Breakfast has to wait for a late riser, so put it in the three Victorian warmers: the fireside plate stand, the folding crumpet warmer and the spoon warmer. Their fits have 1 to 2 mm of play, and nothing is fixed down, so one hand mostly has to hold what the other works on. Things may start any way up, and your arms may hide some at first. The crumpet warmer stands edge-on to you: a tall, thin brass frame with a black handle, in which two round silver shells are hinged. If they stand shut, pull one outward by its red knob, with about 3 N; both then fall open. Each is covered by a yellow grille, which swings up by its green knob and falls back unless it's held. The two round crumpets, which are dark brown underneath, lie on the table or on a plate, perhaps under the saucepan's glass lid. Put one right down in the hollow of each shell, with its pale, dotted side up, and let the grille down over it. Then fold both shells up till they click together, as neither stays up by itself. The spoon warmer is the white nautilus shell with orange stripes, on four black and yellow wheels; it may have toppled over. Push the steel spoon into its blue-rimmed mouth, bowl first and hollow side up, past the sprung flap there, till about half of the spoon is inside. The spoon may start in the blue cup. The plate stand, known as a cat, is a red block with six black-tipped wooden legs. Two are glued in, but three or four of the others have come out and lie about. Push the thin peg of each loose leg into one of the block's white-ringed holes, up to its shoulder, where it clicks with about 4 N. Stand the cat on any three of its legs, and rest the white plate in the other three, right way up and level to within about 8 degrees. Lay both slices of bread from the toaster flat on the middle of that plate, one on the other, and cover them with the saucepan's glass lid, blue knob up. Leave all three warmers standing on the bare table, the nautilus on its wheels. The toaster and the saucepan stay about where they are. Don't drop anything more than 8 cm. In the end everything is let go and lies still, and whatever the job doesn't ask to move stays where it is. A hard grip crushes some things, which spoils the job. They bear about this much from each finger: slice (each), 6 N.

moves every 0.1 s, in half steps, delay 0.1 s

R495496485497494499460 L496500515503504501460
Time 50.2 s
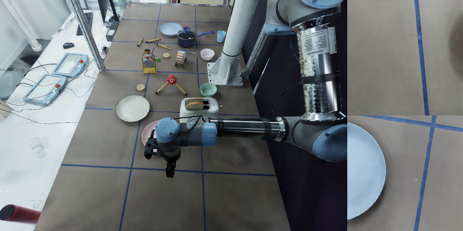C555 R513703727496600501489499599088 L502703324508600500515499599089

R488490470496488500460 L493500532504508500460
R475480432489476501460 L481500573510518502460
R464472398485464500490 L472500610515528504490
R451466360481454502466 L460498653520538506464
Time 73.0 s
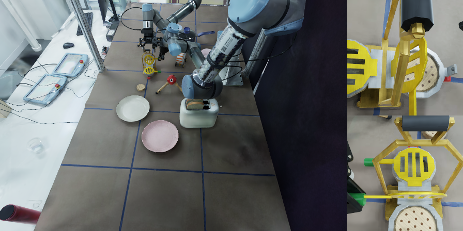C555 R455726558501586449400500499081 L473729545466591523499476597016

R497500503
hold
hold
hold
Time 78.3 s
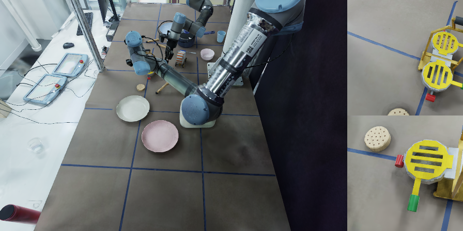C555 R490724527468591474485523596035 L444700482491587548596495527041

R521526484497532497500 L467710418504552509500
R512516492499516498500 L477704440506548508500
R505508496499508498500 L486698456505542506500
R502506499 L492662468504534505500
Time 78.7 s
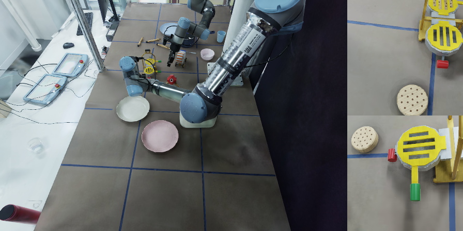C555 R493727525466591477498524597035 L440724473499586551600498506041

L496632478504526505500
L500588485502518504500
L500554491501510502500
L502530495
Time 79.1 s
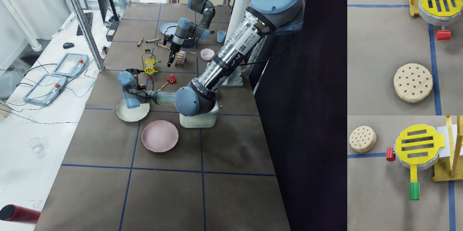C555 R493728525467591477499524597035 L439739470503585552600500496041

L501514497
L501508497
L501504497
hold
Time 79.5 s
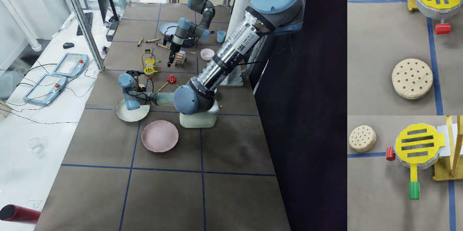C555 R493728525467591477499525597035 L439740470503585552600500495041

hold
hold
hold
R485506500 L500504515500500500538
R472512497 L502506532500500500538
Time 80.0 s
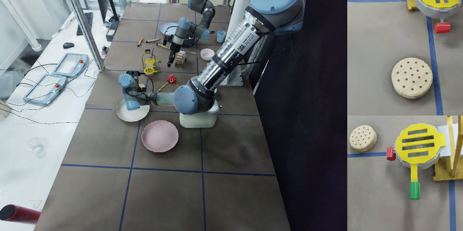C555 R493728525467591477499525597035 L439741470503585552600500495041

R442526494 L503512563500500500538
R418536489 L504516589500500500538
R410546487 L503522598500500500526
R410552487 L505526601500500500511
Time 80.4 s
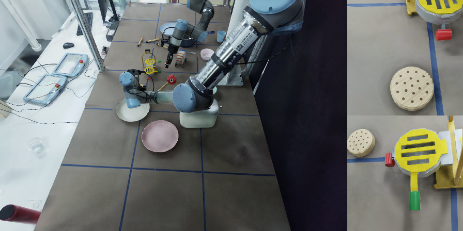C555 R486731524467591477499524597035 L440742477503585552600500494079

R426550488 L505532586
R444548488 L505534573
R460540490 L503534554
R472534491 L502532539
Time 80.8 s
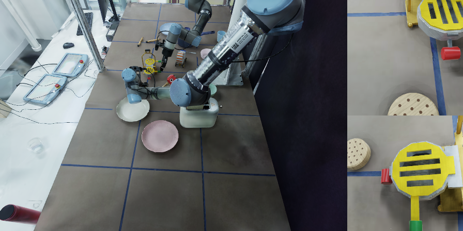C555 R478737522467591477499524597035 L441746487503585552600500494078

R481530491 L500528529
R485528491 L500528524
R490520493 L499520516
R493514494 L499512512
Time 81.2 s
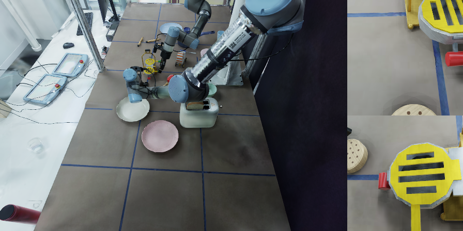C555 R475741521467591477499524597035 L441750490503585552600500494078

R497508497 L499506507
R497504497 L500502504
hold
hold
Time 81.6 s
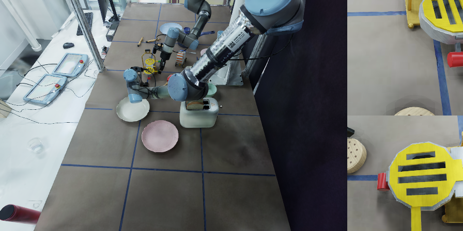C555 R475742521467591477499524597035 L441751491503585552600500494078

hold
hold
hold
hold
R501498502500498500465 L500500500500500500460
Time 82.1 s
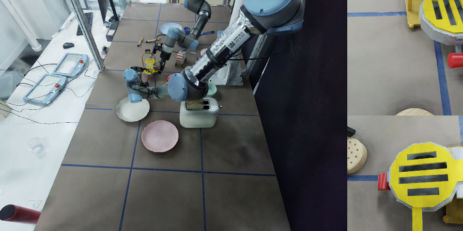C555 R475742521467591477499524597035 L441751491503585552600500494078

R501498502500498500465 L500500500500500500460
R501498502500498500465 L500500500500500500460
hold
R501500502500500500478 L500500500500500500460
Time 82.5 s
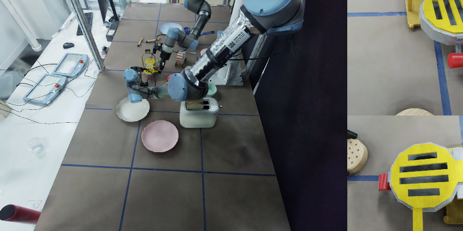C555 R475742521467591476498525597016 L441751491503585552600500494062

R501502502500500500484 L500500500500500500460
R501496502500500500484 L500492500500500500460
R500490500500500500484 L500482500500500500460
R499474503 L500456500
